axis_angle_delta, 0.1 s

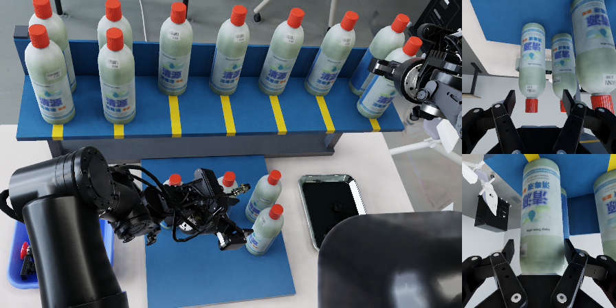R 563 -302 454, 76 -28 -59, 35 94 0, 73. L 364 -7 196, 23 -76 -60, 96 29 0, 72. Camera -7 193 994, 54 -20 -82, -10 -98 17

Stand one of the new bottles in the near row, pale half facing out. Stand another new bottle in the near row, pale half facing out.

right position: 0.0 0.0 0.0; gripper: 7.3
left position: -0.1 -0.9 -0.6; rotation: -0.22 -0.01 -0.98 2.4; gripper: 7.3
